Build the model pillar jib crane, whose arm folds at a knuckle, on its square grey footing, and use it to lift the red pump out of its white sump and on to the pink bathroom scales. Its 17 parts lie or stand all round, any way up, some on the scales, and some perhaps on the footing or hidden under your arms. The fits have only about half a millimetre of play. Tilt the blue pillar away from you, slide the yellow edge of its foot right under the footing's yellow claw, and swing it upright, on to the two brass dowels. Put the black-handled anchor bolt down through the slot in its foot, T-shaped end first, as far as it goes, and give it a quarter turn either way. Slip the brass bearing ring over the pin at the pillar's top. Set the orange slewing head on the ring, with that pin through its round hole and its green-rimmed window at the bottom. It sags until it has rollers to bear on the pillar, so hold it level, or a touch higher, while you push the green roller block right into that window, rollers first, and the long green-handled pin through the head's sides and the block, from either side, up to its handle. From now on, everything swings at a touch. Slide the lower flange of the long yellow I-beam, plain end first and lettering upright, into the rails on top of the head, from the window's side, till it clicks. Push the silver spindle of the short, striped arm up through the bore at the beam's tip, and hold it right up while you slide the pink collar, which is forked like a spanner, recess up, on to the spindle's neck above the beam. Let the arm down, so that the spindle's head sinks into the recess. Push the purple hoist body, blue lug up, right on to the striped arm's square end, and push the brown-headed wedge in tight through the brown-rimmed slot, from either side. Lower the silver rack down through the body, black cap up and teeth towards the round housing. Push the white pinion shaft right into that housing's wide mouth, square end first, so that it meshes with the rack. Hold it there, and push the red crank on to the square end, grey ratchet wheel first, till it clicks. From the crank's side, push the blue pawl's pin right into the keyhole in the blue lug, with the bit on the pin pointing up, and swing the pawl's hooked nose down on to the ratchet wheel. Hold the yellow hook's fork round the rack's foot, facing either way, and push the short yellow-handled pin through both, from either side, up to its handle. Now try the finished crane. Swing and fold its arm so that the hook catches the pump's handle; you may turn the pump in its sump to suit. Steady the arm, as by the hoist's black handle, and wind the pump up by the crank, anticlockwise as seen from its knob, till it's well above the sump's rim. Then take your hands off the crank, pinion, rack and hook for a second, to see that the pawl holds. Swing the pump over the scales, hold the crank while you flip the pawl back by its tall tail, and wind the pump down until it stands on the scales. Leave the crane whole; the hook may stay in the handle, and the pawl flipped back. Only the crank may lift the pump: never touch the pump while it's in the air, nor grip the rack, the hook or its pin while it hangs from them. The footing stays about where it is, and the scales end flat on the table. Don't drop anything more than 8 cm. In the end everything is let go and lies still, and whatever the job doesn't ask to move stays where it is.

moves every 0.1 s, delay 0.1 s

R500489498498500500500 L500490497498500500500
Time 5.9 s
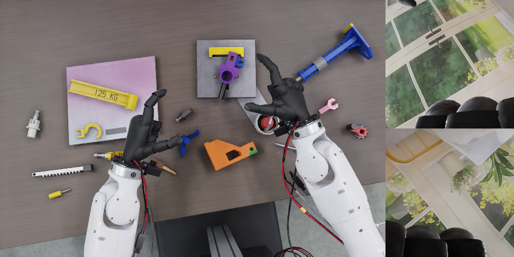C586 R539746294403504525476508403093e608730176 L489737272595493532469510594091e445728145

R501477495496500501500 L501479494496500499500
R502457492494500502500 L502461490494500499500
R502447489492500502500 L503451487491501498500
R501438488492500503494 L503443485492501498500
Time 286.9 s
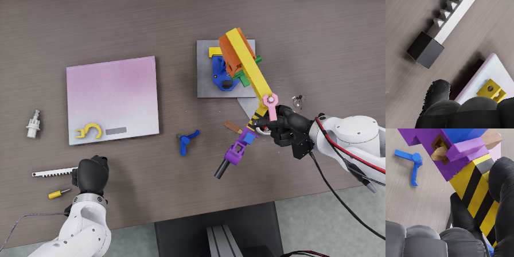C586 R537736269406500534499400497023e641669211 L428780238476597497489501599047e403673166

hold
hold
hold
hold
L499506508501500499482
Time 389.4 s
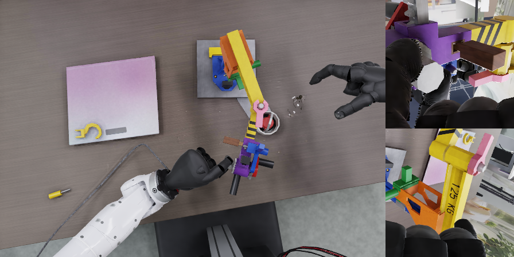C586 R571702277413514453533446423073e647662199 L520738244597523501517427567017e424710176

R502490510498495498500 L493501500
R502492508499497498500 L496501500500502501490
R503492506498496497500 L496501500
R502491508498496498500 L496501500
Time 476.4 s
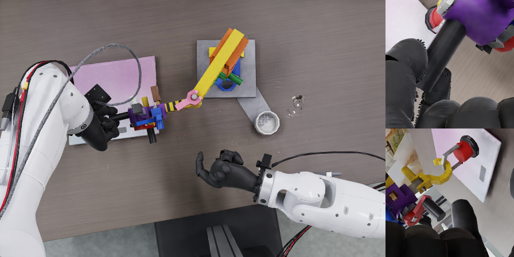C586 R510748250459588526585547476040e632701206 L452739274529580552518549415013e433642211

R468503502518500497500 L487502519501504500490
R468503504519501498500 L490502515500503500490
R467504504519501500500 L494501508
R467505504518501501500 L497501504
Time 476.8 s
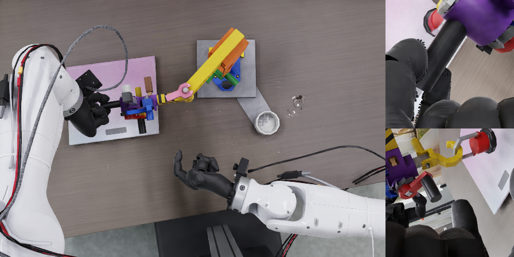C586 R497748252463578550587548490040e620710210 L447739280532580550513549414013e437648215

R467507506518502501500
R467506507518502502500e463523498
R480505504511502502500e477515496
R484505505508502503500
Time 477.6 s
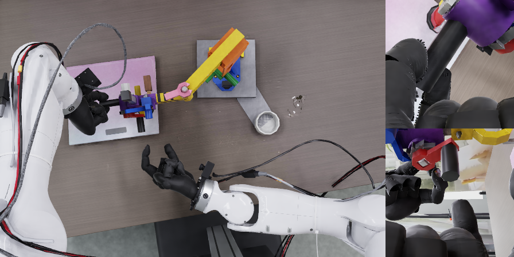C586 R478751256462550577584554506040e599721210 L447739281532580551513549414013e437649215

R491501505505501502500
R492501504505501502500
R493502504504501502500
R493501504503501502500
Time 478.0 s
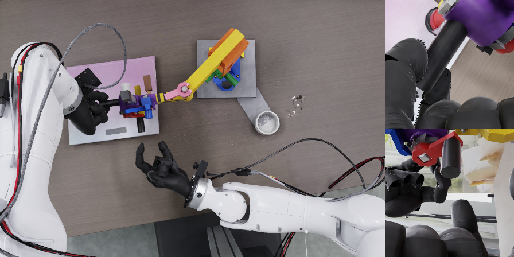C586 R474751257461543581582556510040e593723210 L447739281532580550513549414013e437649215

R493501504504501501500
R493501504504501501500
R496501502
hold
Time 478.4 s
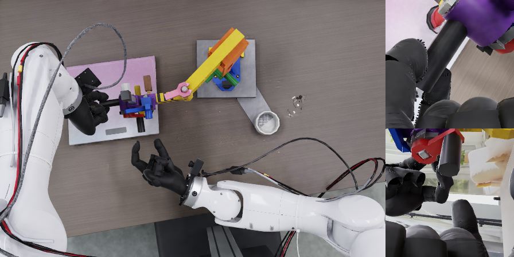C586 R472752258461539583582557511040e590724210 L447739281532580550513549414013e437649215

hold
hold
hold
hold
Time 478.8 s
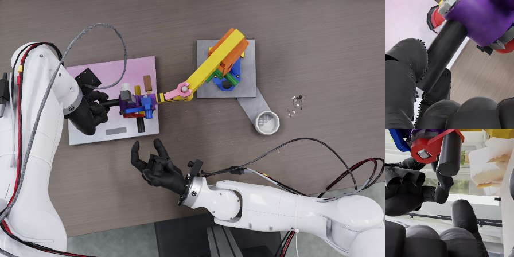C586 R472752258461539583582557511040e590724210 L447739281532580550513549414013e437649215

hold
hold
hold
hold
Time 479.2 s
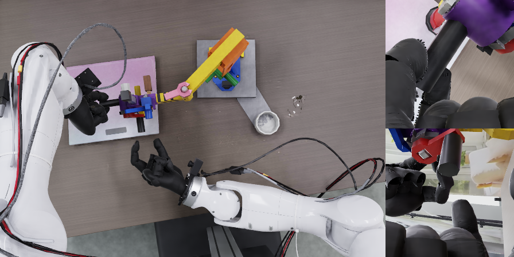C586 R472752258461539584582557511040e590724210 L447739281532580550513549414013e437649215

hold
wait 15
R497493503
R494485505
R492481511500499500500
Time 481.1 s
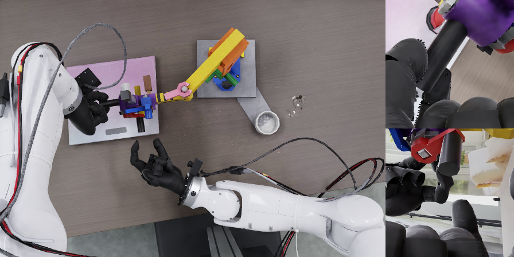C586 R471751259461539583582556511040e589724211 L447739281532580550513549414013e437649215

R491483516
R494490516
R497496512
R499499510
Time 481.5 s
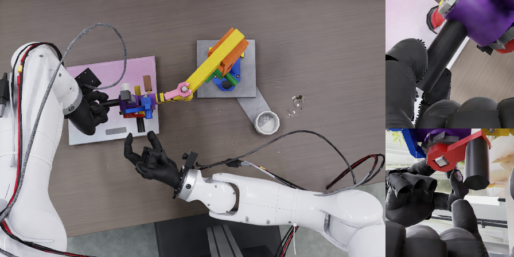C586 R468746263461539583582556512040e588722213 L447739281532580550513549414013e437649215

R499498509
R499498509
R499499509
R499499507
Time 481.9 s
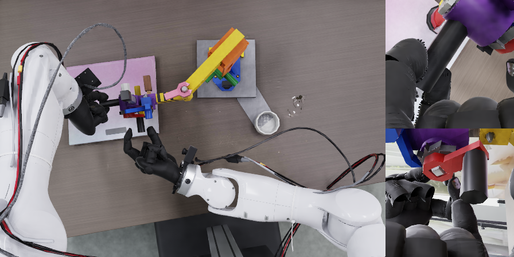C586 R468746266461540583582556512040e587722214 L447739281532580550513549414013e437649215

R499498505500500500480
R499498502500500500480
R500498502500500500493
R500498502
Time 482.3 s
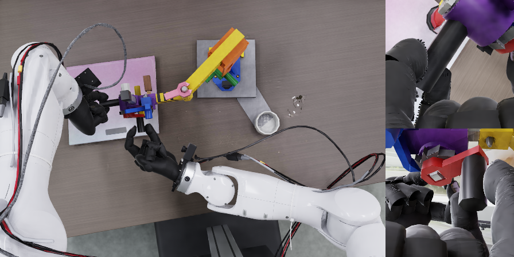C586 R468746267461540583582556512022e586721214 L447739281532580550513549414013e437649215

R500498502
hold
hold
hold
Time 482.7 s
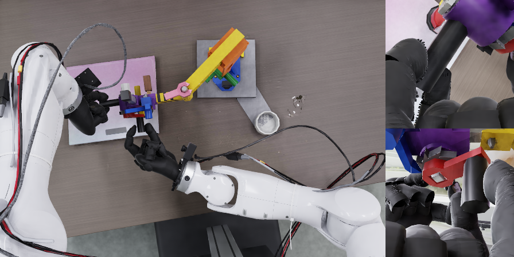C586 R468746268461540583582556512022e586721215 L447739281532580550513549414013e437649215

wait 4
R500500500500500500493
R500500500500500500493
hold
hold
hold
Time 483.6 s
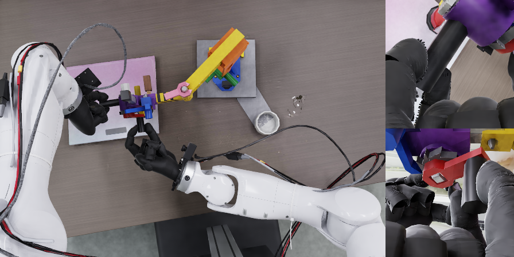C586 R468746268461540583582556512015e586721215 L447739281532580550513549414013e437649215

hold
R500500500500500500487
R500500500500500500486
R500500500500500500489
R500500500500500500489
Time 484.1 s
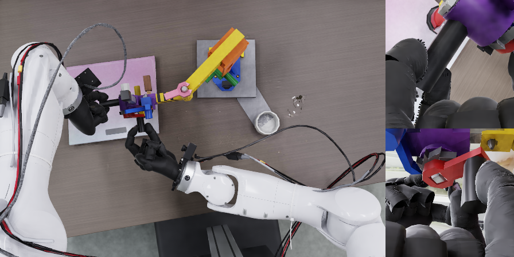C586 R468746268461540583582556512015e587721215 L447739281532580550513549414013e437649215

R500500500500500500489
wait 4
R503498500
R505495501
R504496501
R502498501
hold
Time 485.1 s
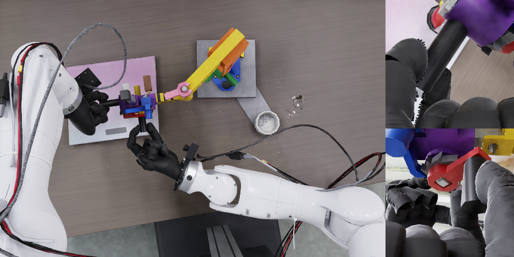C586 R469745268461540583582556512015e588721215 L447739281532580550513549414013e437649215

hold
hold
L500500500500500500514
L500500500500500500508
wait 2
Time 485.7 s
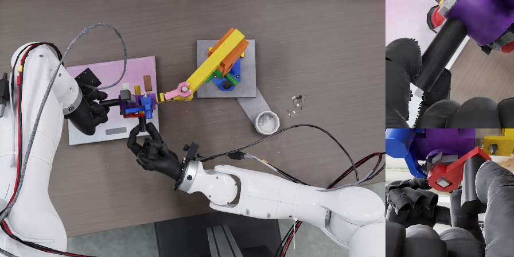C586 R469745268461540583582556512015e588721215 L447739281532580550513549414017e437649215

hold
hold
L500500500500500500518
L499501500500500499518
L499501500500500499508
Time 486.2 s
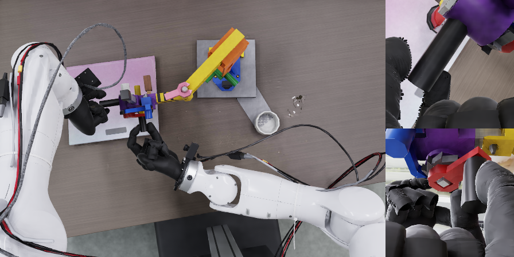C586 R469745268461540583582556512015e588721215 L447740281532580550513549414029e437649215

hold
hold
hold
L501491495
L502482490
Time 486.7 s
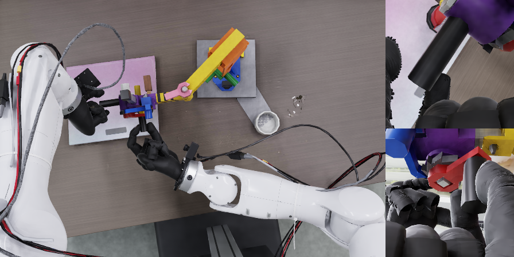C586 R469745268461540583582556512015e588721215 L447739280533580550513549414033e436647214

L508477488501494499500
L514477487501489497500
L517483488501486496492
L518488492501484495492
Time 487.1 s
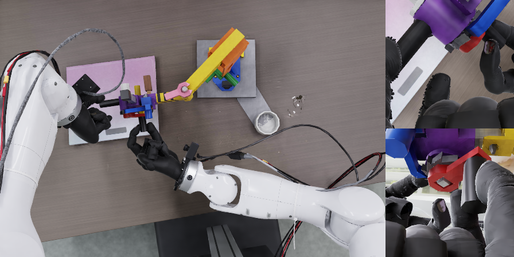C586 R469745268461540583582556512015e588721215 L451731276527578556528549418031e432639208

L518491491500484495488
L518491492499483496492e498482488
L519490492499483497489e501481489
L518491492498483499492
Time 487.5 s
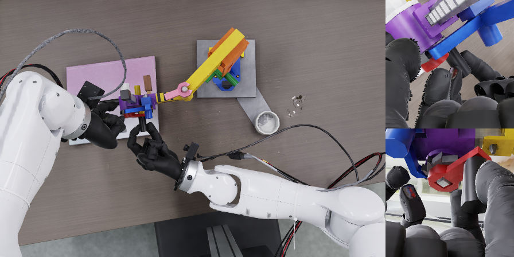C586 R469745268461540583582556512015e588721215 L458727274519577561548547426016e429633204

L517491492498485499488
L514493493498488499492
L512494495498490499500
L507497497499494500500
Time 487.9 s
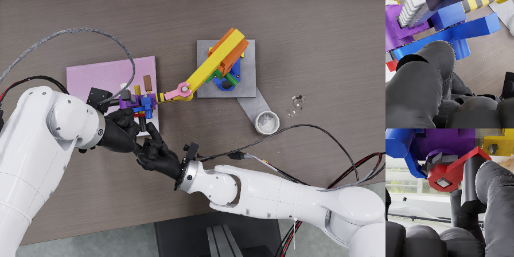C586 R469745268461540583582556512015e588721215 L464724271507579561564544437000e430628200

L506497498499496500500
L506497497499495500500
L507497497499494500500
L508496497499494500500
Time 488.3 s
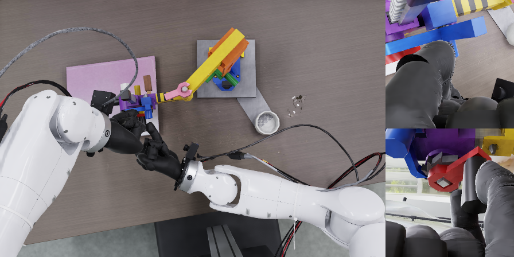C586 R469745268461540583582556512015e588721215 L466723270502580560569543441000e430626199

L507496498498495501500
L507497498499496501500
L504498499
L502499499
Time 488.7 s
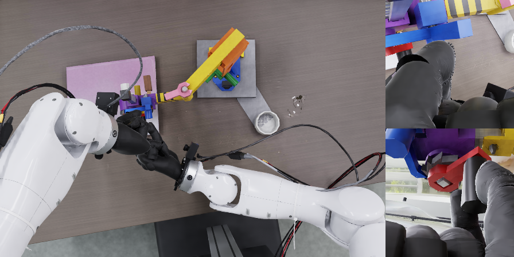C586 R469745268461540583582556512015e588721215 L469722269497581559573542446000e431625199

hold
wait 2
L502503503
L503506507
L504508509499500499500
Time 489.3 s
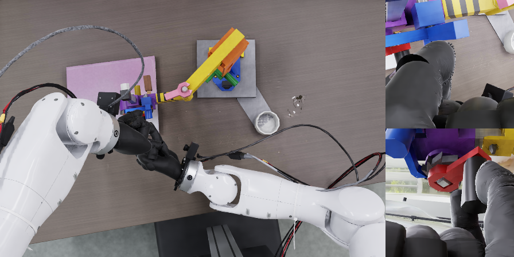C586 R469745268461540583582556512014e588721215 L469722270497581559573542446000e431625199

L504508510
L506505508
L508502505
L510500503
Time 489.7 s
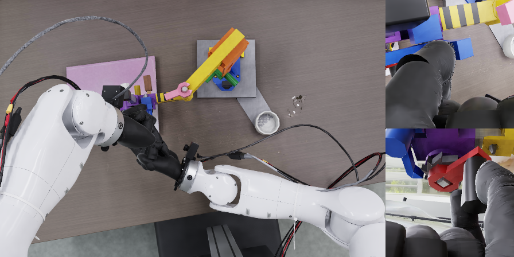C586 R469745268461540583582556512014e588721215 L471724273497581558573541446000e433627203

L511500503
L512501503
L512502502
L511503502
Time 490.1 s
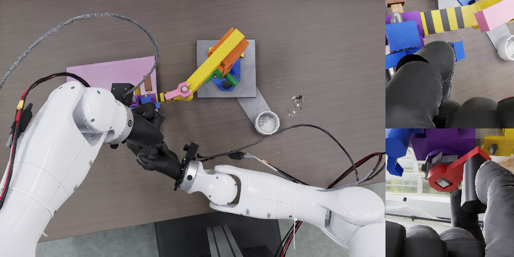C586 R469745268461540583582556512014e588721215 L476724274497581558573541446000e435627204

L511504502
L511506501
L510506502
L506504501
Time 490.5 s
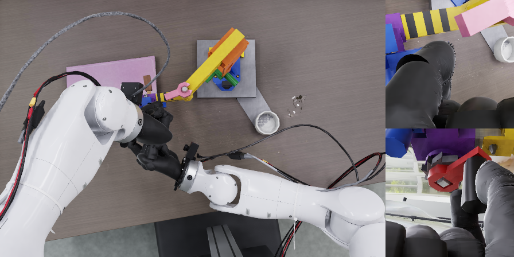C586 R469745268461540583582556512014e588721215 L480726275497581558573541446000e437628206

L504504501
L505505501
L506506501
L505506501
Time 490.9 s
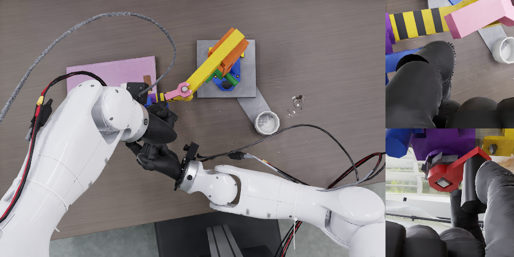C586 R469745268461540583582556512014e588721215 L482727275497581558573541445000e438628207

L505507501
L504506501
L502504501
hold
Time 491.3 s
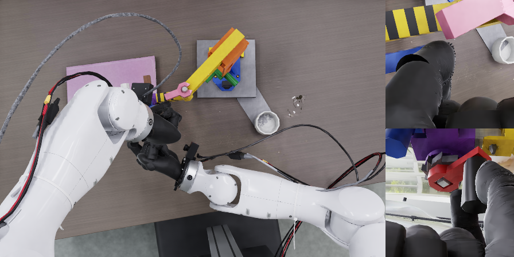C586 R469745268461540583582556512014e588721215 L484729275498581558573541445000e439629209

hold
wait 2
L501492494
L501483488
L495471480502504501500
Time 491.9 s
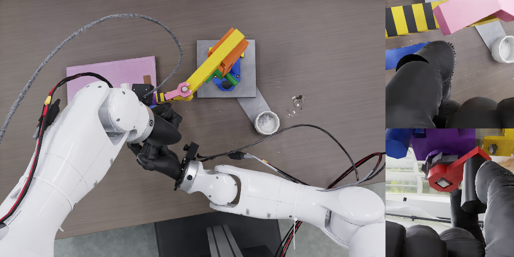C586 R469745268461540583582556512014e588721215 L484728274497581558573541445000e438628207

L488465473503507502500
L480468475505512503514
L474473480506515503511
L470482487506515503519
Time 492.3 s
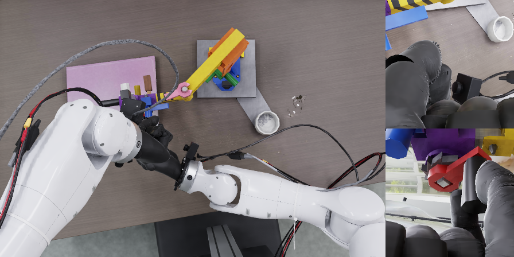C586 R469745268461540583582556512014e588721215 L479716265503578562564547439005e433620197

L469488494506516504512
L467498502506516504517
L466503509506515504513
L467510514505513503517
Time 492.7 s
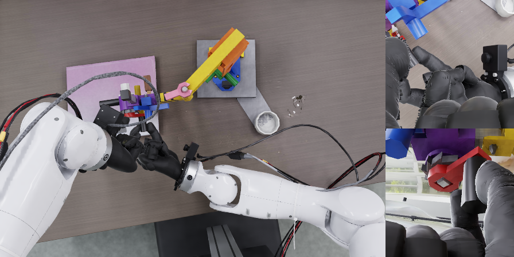C586 R469745268461540583582556512014e588721215 L466712264515572568544556430028e428619190

L471515517505511503513
L475515516504509502506
L480515516502507501500
L482515516502506501500
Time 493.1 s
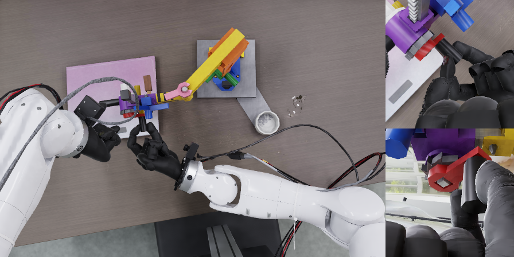C586 R469745268461540583582556512014e588721215 L454718271524568569530563428042e427624194

L486513514502505502500
L489510511502504502500
L492507508501504501500
L494507506
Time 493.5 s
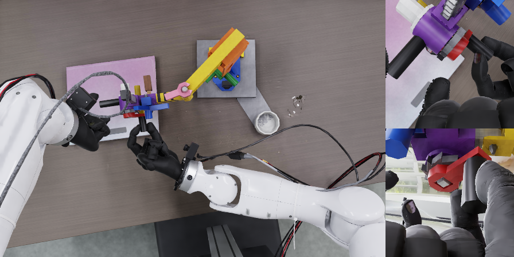C586 R469745268461540583582556512014e588721215 L450722275527567569524565428042e427628198

L495506506501502500500
L496505505
L496505505501501501500
L496505505
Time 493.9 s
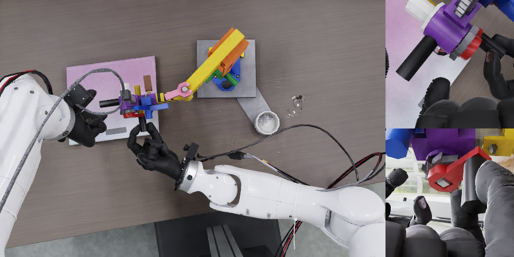C586 R469745268461540583582556512014e588721215 L448724278529566569522566428042e427630200

L497505505500502500500e497509503
L497504504e496509502
L498502501
hold
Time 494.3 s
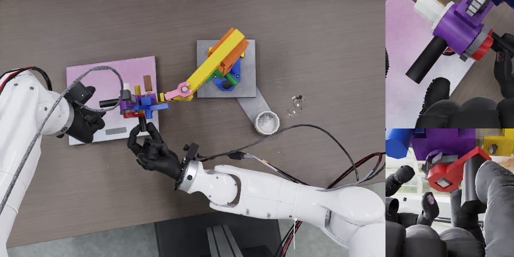C586 R469745268461540583582556512014e588721215 L447726280530566569520566428043e427633201

hold
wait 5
L500508498494502501500
L501516495488505501500
L501521498488505502500
